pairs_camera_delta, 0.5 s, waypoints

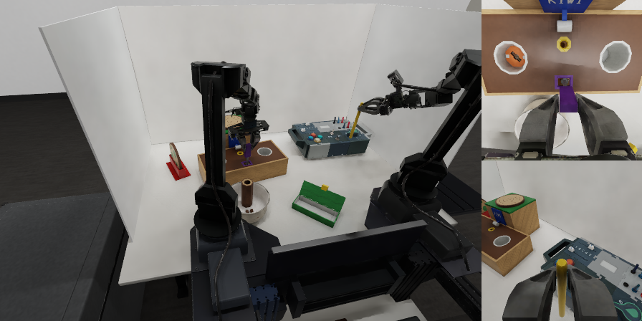R 476 -208 922, -73 -1 69, 61 -47 64, 11. L 28 -52 908, -2 74 67, 94 -21 26, 23. Camera 664, 0 -81 -59

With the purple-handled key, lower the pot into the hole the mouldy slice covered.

R: position x=+0 y=+0 z=+0 rotation rx=-0.1 ry=+0.0 rz=+0.0 grip=-11 | L: position x=-3 y=+15 z=+12 rotation rx=+0.0 ry=-0.6 rz=-0.3 grip=-23
